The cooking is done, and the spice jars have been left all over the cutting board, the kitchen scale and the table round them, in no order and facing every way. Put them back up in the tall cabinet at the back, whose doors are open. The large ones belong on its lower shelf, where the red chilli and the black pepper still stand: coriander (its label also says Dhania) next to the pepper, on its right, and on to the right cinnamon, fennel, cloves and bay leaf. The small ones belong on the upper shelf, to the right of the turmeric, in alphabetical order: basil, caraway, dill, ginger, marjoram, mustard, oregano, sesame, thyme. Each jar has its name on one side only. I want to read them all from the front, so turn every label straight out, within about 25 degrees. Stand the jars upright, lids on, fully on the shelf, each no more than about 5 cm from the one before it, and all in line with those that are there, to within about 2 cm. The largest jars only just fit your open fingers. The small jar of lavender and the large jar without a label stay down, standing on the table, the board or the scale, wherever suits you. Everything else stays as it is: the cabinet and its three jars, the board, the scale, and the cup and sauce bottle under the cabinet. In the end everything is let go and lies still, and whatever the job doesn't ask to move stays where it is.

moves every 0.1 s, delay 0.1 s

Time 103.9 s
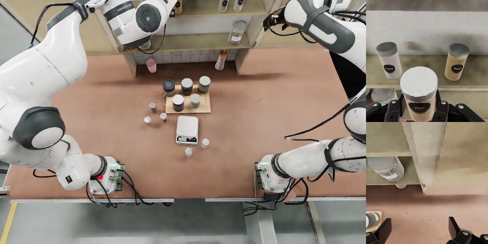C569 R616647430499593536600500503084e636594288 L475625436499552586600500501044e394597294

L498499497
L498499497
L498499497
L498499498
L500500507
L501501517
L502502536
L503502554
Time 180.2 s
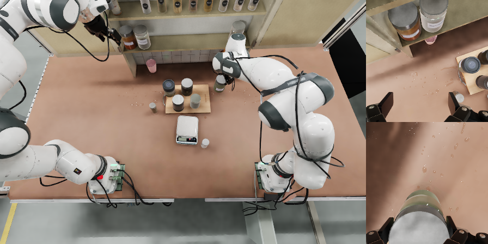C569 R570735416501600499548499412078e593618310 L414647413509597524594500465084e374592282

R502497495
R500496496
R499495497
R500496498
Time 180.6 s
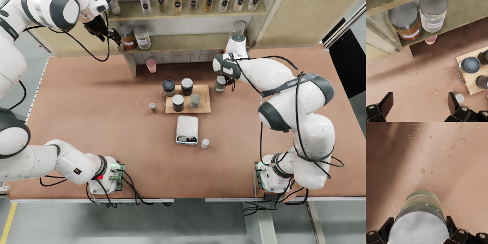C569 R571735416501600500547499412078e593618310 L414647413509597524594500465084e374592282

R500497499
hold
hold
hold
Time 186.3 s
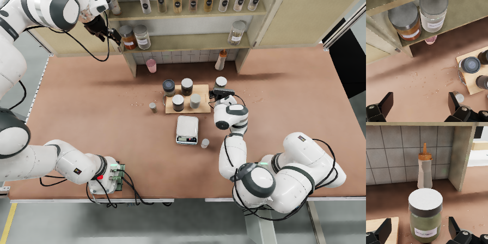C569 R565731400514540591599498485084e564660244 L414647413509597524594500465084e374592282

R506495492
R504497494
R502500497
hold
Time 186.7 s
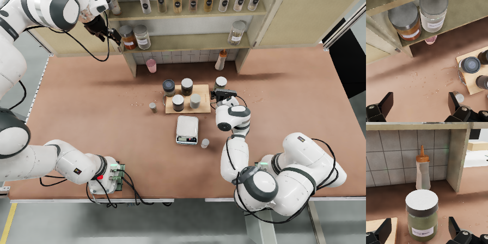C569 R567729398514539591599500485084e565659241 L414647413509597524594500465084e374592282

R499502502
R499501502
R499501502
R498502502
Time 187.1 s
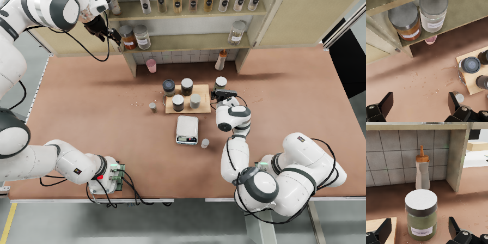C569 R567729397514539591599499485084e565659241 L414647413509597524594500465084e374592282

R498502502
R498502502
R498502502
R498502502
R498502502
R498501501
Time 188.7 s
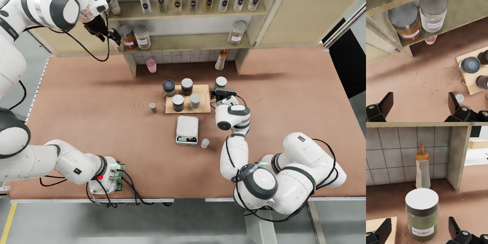C569 R567731399514541590599500484084e564659245 L414647413509597524594500465084e374592282

R502517551
R503516552
R503514545503499499500
R502512536504499499500
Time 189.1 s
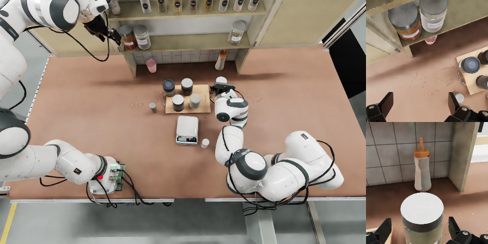C569 R568735412515543589599500483084e559661258 L414647413509597524594500465084e374592282

R500510527504499499500
R499508522504499499500
R499506516504499499500
R499505514504499500500
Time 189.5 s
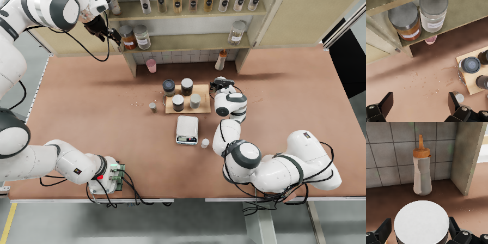C569 R569738421515543589599500483084e558665267 L414647413509597524594500465084e374592282

R499503509503499500500
R499503506503499500500
R499503504503499500470
R499503503503499499470
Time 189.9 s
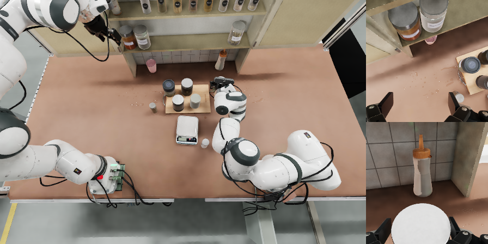C569 R569739423515543589599500483084e558666269 L414647413509597524594500465084e374592282

R499503502503498499470
R499502502503499500476
R500494500503499500476
R501486497502499500476
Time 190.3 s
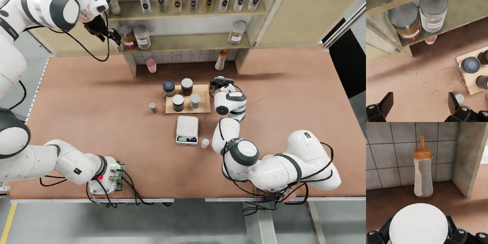C569 R569739423515542590599500484078e558667269 L414647413509597524594500465084e374592282

R500471492
R500457488
R490436493
R483423496
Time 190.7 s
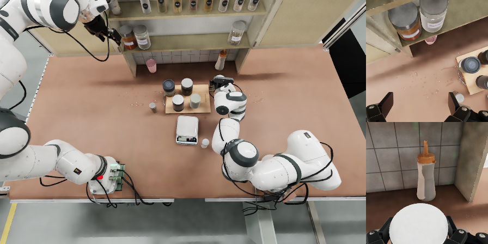C569 R567734424513540591599499486078e558666268 L414647413509597524594500465084e374592282

R475416500
R470415503496501501490
R463417507495500501490
R460418510495498501490
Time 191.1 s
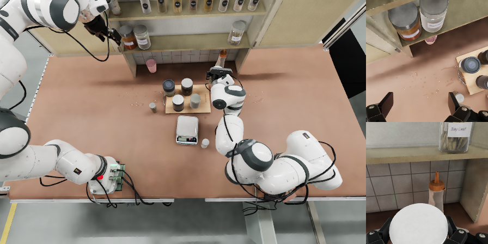C569 R557711426512537592599500487078e561651265 L414647413509597524594500465084e374592282

R459419514496497500490
R458419516496496500490
R457420520497495500490
R455420525497494500490
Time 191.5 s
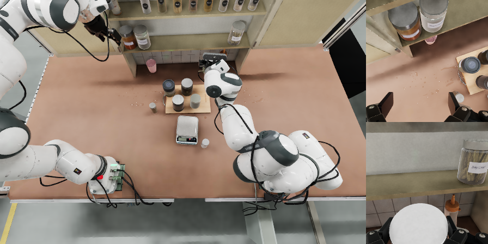C569 R543689430509538592600500491078e568634268 L414647413509597524594500465084e374592282

R460428532498494500490
R464437536498494500490
R475456534498496500490
R483470529499497500490
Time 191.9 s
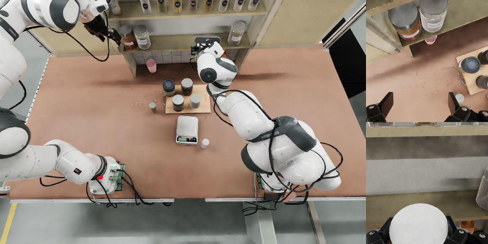C569 R531672438503539592600500496078e574625276 L414647413509597524594500465084e374592282

R492480519
R496485510
R498487503
R499486500
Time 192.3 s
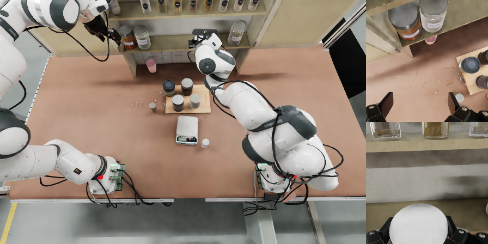C569 R528669444501540592600501498078e575624283 L414647413509597524594500465084e374592282

R500486500
R501486500
R501487500
R502490500
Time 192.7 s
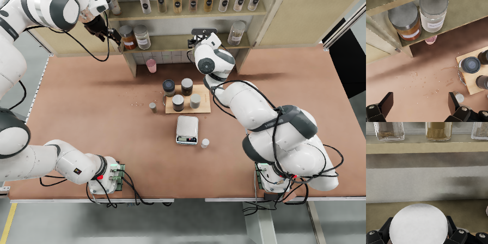C569 R527667444501540592600500499078e576623284 L414647413509597524594500465084e374592282

R502494500
R502499500
hold
R499504500
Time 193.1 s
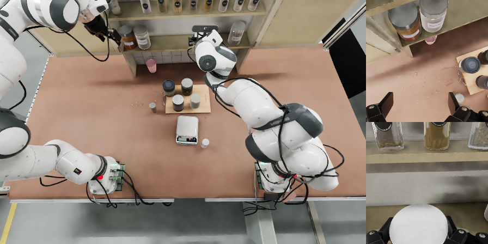C569 R528664444501540592600500499078e578621284 L414647413509597524594500465084e374592282

R499504500
R499504500
R500503500
R500502501
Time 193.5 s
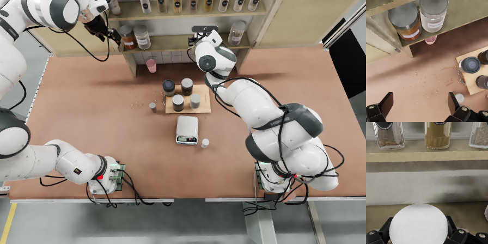C569 R527665444501540591600500499078e578621284 L414647413509597524594500465084e374592282

hold
hold
hold
hold
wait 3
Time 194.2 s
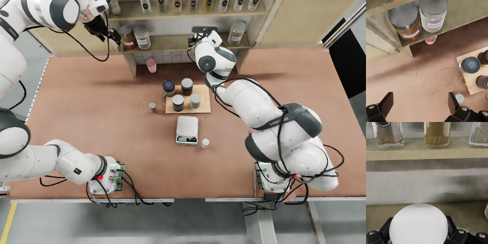C569 R528666444502540591600500498078e577621284 L414647413509597524594500465084e374592282

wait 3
R498498511
R495498521
R493499539500498500490
R492501553500497500490
R494501562500494499490
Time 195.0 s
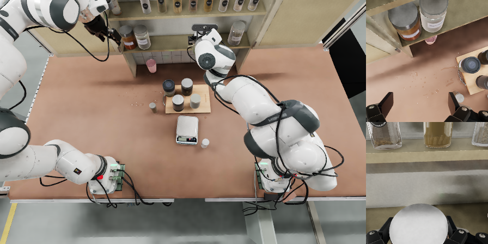C569 R527666449501540591600501498078e578623289 L414647413509597524594500465084e374592282

R495500566500492499490
R494500558500492500490
R491500549501493500490
R490502532501495500490
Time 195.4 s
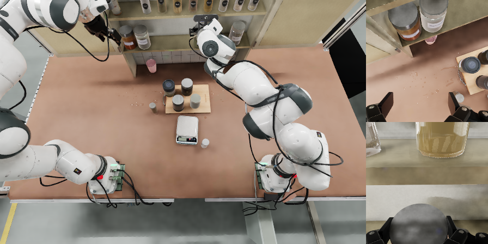C569 R530668467497541591600500504078e581627306 L414647413509597524594500465084e374592282

R488505518501496500490
R489507505
R491506498
R493502496
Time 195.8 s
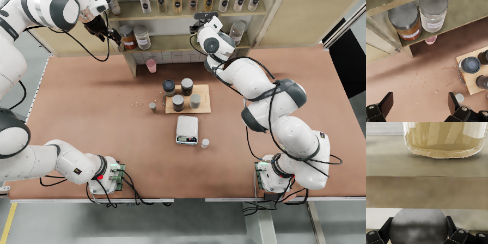C569 R529670474495540592600499506078e582631313 L414647413509597524594500465084e374592282

R494500496
R495500496
R495500496
R495500496
R495500497
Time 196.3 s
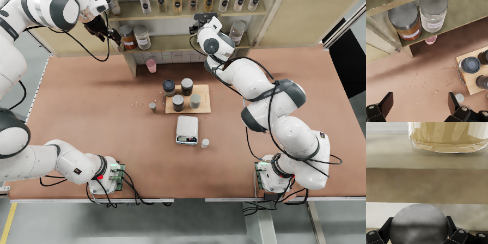C569 R529671474495540592600499506078e582632313 L414647413509597524594500465084e374592282

R496500497
R498500497
R499500498
hold
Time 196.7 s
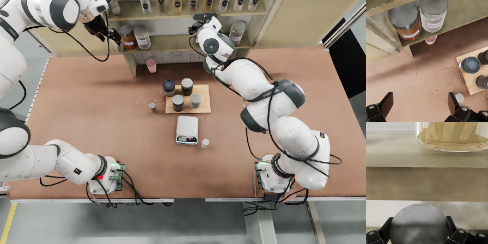C569 R528671473493540591600500507078e582632313 L414647413509597524594500465084e374592282

R502500499
R502500499
R502500499
R502500499
R502500499
R502500499
R502500499
R502500499
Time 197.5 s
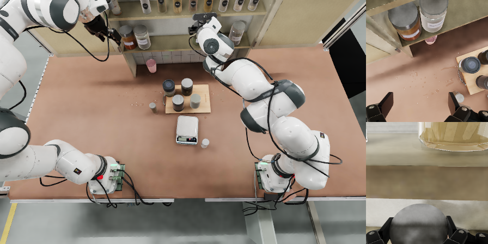C569 R527671473493540591600499508078e582632313 L414647413509597524594500465084e374592282

R503501497499501500514
R504502495499501500507
R505501492499501500507
R506501490499500501505
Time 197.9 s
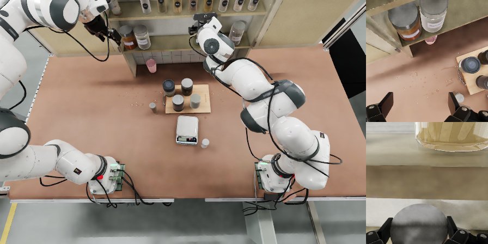C569 R528670473493540592600499508082e582632313 L414647413509597524594500465084e374592282

R505503487
R504505486
R503506483
R503506482
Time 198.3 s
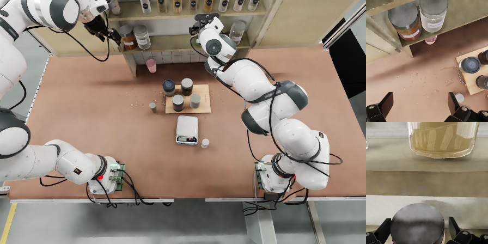C569 R529669470492539592600500508084e581629310 L414647413509597524594500465084e374592282

R503506476
R504507471
R504507461
R504507452
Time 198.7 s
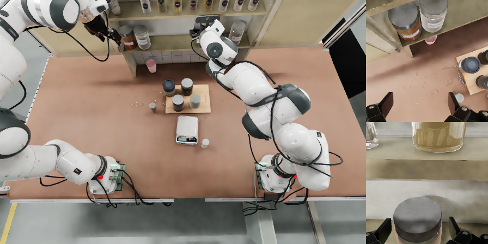C569 R530669465492539592600499509084e580627304 L414647413509597524594500465084e374592282

R500517444486502500500
R496527438475502499500
R492538430464504499500
R488540423459504499500
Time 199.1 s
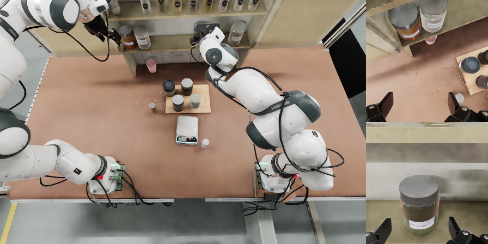C569 R530673453495546589600499505084e580621295 L414647413509597524594500465084e374592282

R487541418458506501500
R487542418460507501500
R489546422462509502500
R489549427464511502500
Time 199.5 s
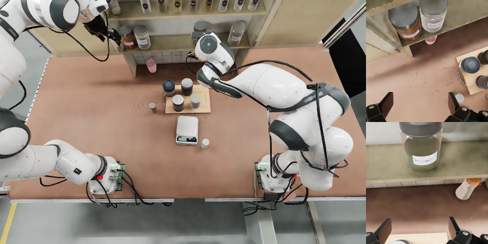C569 R527689425501582557600500497084e593610294 L414647413509597524594500465084e374592282

R489550432466512502500
R488550435468512503500
R488551437471512503500
R488552439472512504500
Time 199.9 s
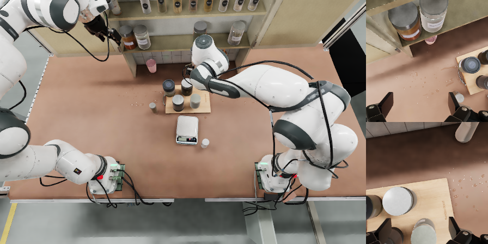C569 R524706400502597523599501486084e594609295 L414647413509597524594500465084e374592282

R490552446480510502500
R493552453487509501500
R496542467493507500500
R496531478497506500500
